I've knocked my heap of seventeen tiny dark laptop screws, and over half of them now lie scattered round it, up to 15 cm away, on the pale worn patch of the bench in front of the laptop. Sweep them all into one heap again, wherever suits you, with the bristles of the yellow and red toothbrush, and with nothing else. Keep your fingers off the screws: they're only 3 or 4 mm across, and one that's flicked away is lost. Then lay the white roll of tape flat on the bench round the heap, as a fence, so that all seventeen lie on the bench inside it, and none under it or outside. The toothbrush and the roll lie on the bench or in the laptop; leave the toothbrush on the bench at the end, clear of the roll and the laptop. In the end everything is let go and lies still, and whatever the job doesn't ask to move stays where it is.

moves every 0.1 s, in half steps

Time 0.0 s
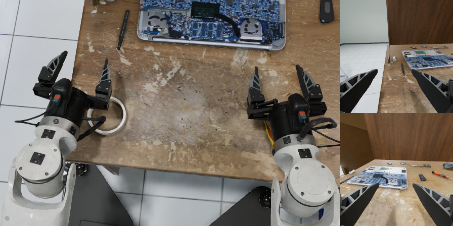C577 R556714324492528596600503508083e561703184 L459718330521531593598500478083e437704192

R501500489489490499460 L472494495
R501500479481482497460 L444486491
R511494469473474492467 L427482489
R509498461465468490486 L431482488
R514498457461472485495 L459490494
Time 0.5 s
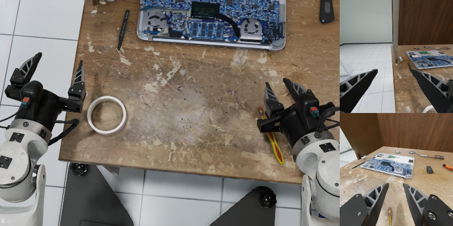C577 R556716315475553581596503528037e576699188 L446714328521531593598500478082e432702190

R512502456459474483500 L487496497
R511510452458478481500
R515516451457482478500
R514540433445486470500e685300591
R522552421436490464500e648290618
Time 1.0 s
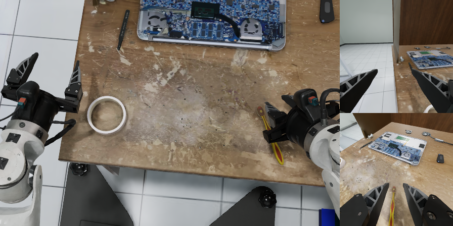C577 R555718306471577557591504542036e606679200 L446714328521531593598500478082e432702190

R534566411429500462500e601318626
R551574407426510458500e560352625
R560568417435516460500e530396604
R560560427444520464500e510438582
R549536455465514476500e502464549
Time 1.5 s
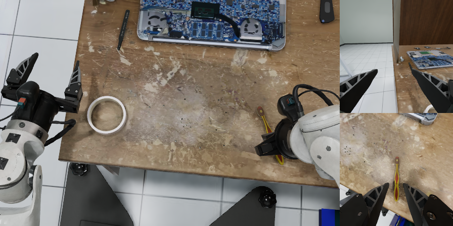C577 R559731290491598519594502535036e617658221 L446714328521531593598500478082e432702190

R523510486487504489500
R506500501
hold
hold
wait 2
R492514500500500500495
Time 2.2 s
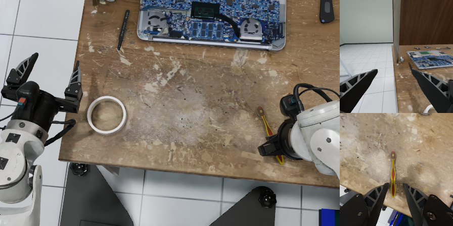C577 R561732290494598516594500534035e617656224 L446714328521531593598500478082e432702190

R486528501500500500495
R487538499
R495538497
R499526496500500500492e501492506
R501516498500500500492e502484508
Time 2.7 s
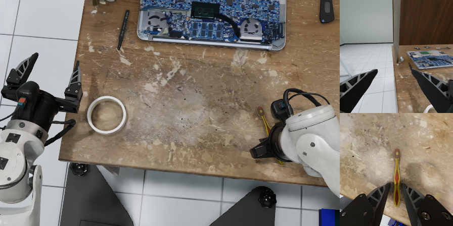C577 R559740290494598516594500535026e616659226 L446714328521531593598500478082e432702190

R506504501500502500471
R504502501500502500475
R502500501500500500488
R502500500500500500489
R502500500500500500489
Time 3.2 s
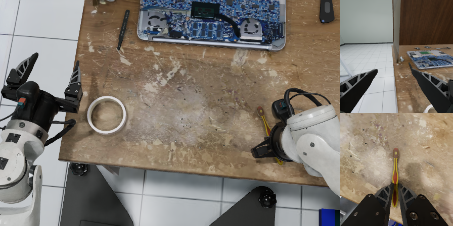C577 R559740290494598516594500534011e616657226 L446714328521531593598500478082e432702190

hold
hold
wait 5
R500482500
R500466500
R476460510497500497490
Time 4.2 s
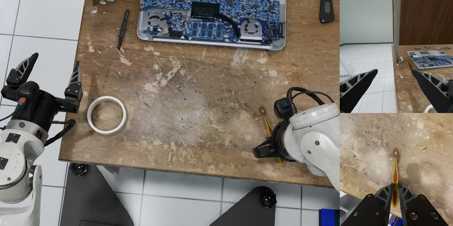C577 R559736289495599515594500534011e616657227 L446714328521531593598500478082e432702190

R452464514495498495490
R434494516493496498490
R440522517491498498490e464512573
R463522509494498499490e478500546
R494504508
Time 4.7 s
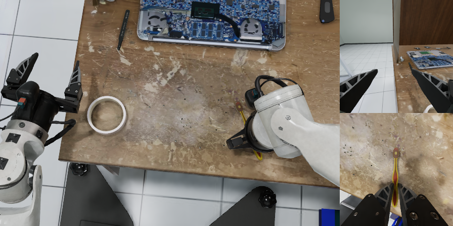C577 R547737292496600509593500536011e610659240 L446714328521531593598500478082e432702190

hold
hold
hold
R491508498498502499490
R482518494
R475514492496500499490
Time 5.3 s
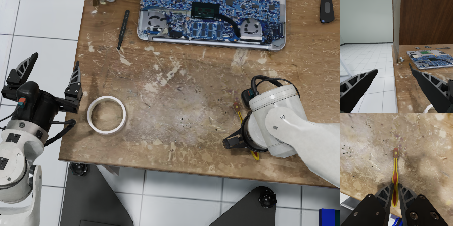C577 R546738292497600508594500535011e608660242 L446714328521531593598500478082e432702190

R479508491e488486528
R467502490e486482534
R459500485500500498490
R446500480
R439500480
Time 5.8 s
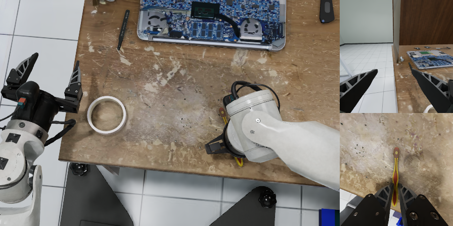C577 R536739288498600507594500534011e604659248 L446714328521531593598500478082e432702190

R437498478498498500490e468494545
R438498476e464490546
R453498485
R462500487
R480490493
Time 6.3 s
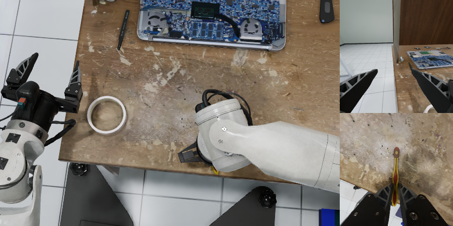C577 R524739284498600506594500534011e598659256 L446714328521531593598500478082e432702190

R493482496e496468517
R523478519500496500490e512454507
R549480539501492498490
R574488560501492498490
R587496569500490500490
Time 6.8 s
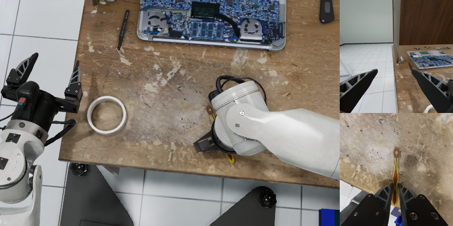C577 R534735292497600505591500541011e602652255 L446714328521531593598500478082e432702190

R582504564502492500490
R564512552502494500490
R526518520e499486504
R500520502498502499490e492482516
R486512493
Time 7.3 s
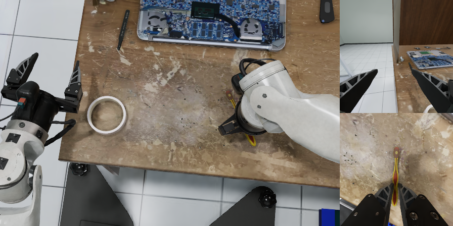C577 R543738299498600504590500544011e604649253 L446714328521531593598500478082e432702190

R480506495
R475502490500494500490
R468500485498486500490e483480523
R460500481500484498490e478474528
R457498478501484498490
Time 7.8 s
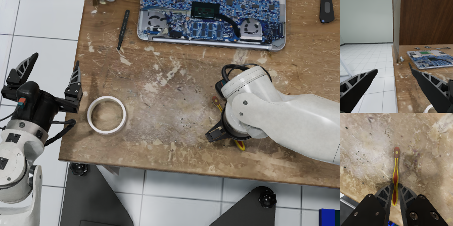C577 R536739296498600504586500551011e600647258 L446714328521531593598500478082e432702190

R451498469500490500490
R447500468
R454500472e472486528
R464500478498496500490e473482525
R485490491
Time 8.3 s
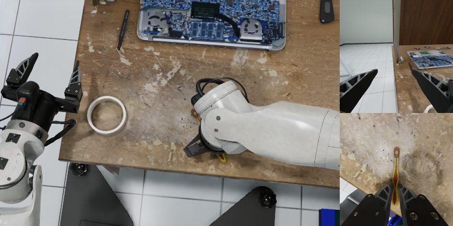C577 R526739290498600503584500554011e594645263 L446714328521531593598500478082e432702190

R495480497
R483478490
R464480480502496500490
R442488465502494500490
R432496457500494500490e451496535
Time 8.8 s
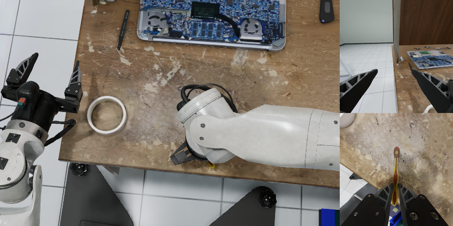C577 R518735284498600503583500555011e590643267 L446714328521531593598500478082e432702190

R426498452500492500490
R429500454500492500490
R441506459500494500490
R451514467500494500490
R473510482
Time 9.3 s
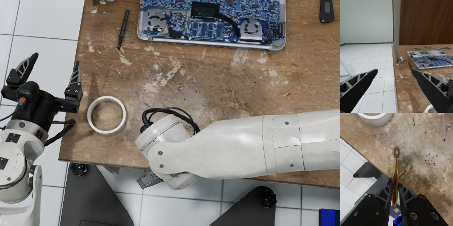C577 R503736275498600503580500560011e578645273 L446714328521531593598500478082e432702190

R490504494
hold
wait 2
R500508502
R501516504498496499490
R510514506
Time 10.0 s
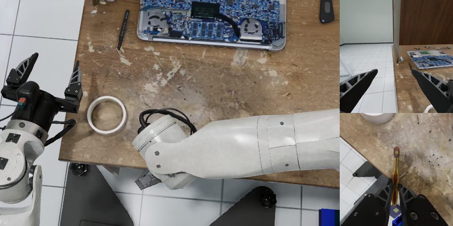C577 R503738275499600502579500561011e577646274 L446714328521531593598500478082e432702190

R515506511
R530502520
R540500527
R550500535498500499490
R553500539
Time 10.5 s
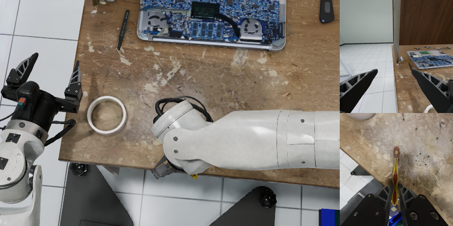C577 R512739281499600501578500562011e583644271 L446714328521531593598500478082e432702190

R545500534
R537500526
R517490512
R505482503
R497478486500492500490
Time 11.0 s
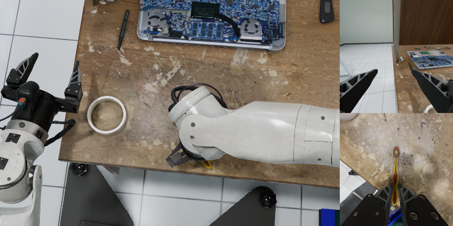C577 R518737285499600500578500562011e587642269 L446714328521531593598500478082e432702190

R494478475500488500490e497470505
R492488459500484500490e493474506
R490496449502480500490
R490506451500482500490
R490512459500484500490
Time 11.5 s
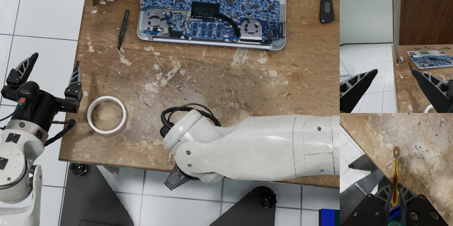C577 R516735276499600501569499572011e586639269 L446714328521531593598500478082e432702190

R499518480498492499490
R507520496
R513514511e497488503
R515508513e499480502
R526500531
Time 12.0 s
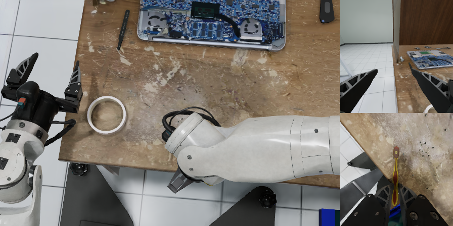C577 R518739276500600500567500574011e586638270 L446714328521531593598500478082e432702190

R536500537500502498490
R538500536
R532500529e507476494
R516490515e496466501
R508480508
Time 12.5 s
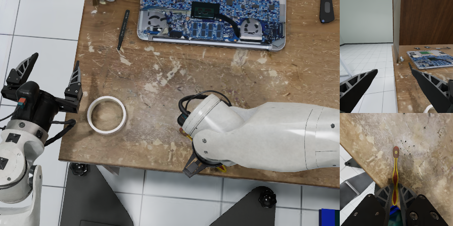C577 R524738283500600500568500573011e589634268 L446714328521531593598500478082e432702190

R507478527500484500490
R515482552500468500490
R520488590502458500490e482472509
R521496604500448500490e458452521
R531496624501440496490e431436529
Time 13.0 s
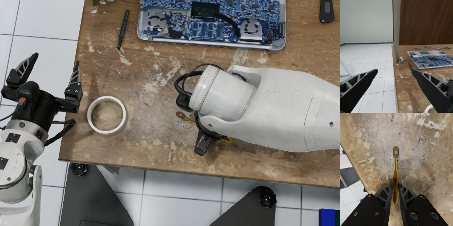C577 R526735298498600500542501591011e585629269 L446714328521531593598500478082e432702190

R536496637501432496490e415440533
R536502631501436494490e413458532
R537508617500444490490e422484527
R526504566502474491490
R509502518
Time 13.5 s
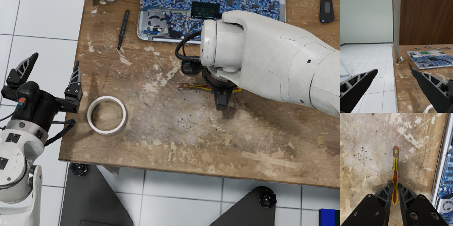C577 R531736320501600501505499600011e571623275 L446714328521531593598500478082e432702190

hold
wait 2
R502510493
R503518489498504499490
R502516481
R499508480500500498490
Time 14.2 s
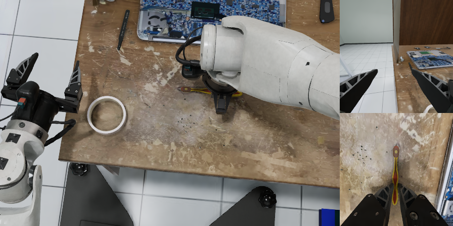C577 R531739318502600500507500600011e572624275 L446714328521531593598500478082e432702190

R497502470
R496500460
R495498454500498498490
R494498450
R493498456
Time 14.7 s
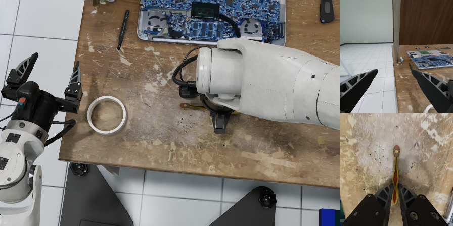C577 R531739308504600500506500600011e575623273 L446714328521531593598500478082e432702190

R496498466
R496488484
R497480497e491472496
R506476490500492500490e494462493
R517480477502482500490
